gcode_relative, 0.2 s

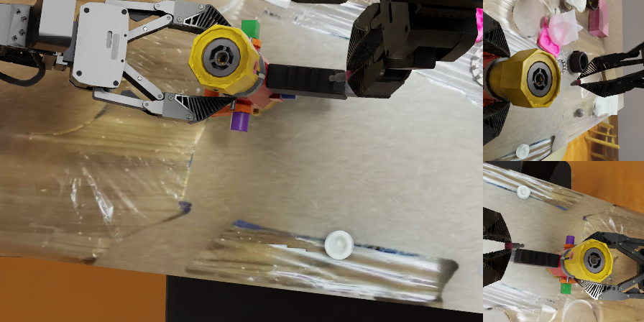R 293 -126 153, -19 46 -87, 98 10 -16, 10. L 307 4 106, -8 -86 -51, -100 9 0, 57. Camera 146 -210 901, 8 25 -96, 2 -97 -25

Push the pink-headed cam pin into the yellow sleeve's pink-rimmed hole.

T1 G91 G1 X-1.5 Y14.3 Z5.0 A0.1 B1.7 C-7.2 S0.0
T2 G91 G1 X0.0 Y0.0 Z0.0 A0.0 B0.0 C0.0 S15.8
